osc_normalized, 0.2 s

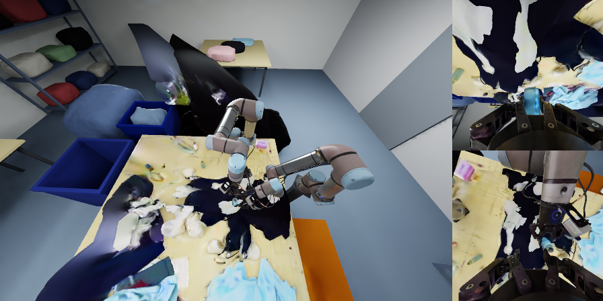R 502 -59 367, 0 0 -100, 63 78 0, 60. L 547 -10 241, 66 -52 -55, 63 78 2, 38. Camera 751 66 1152, -46 -34 -82, -59 80 0

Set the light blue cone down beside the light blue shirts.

[-0.001, -0.002, -0.005, 0.000, 0.000, 0.000, -0.36, 0.154, 0.263, -0.139, 0.015, 0.023, -0.005, 1.00]
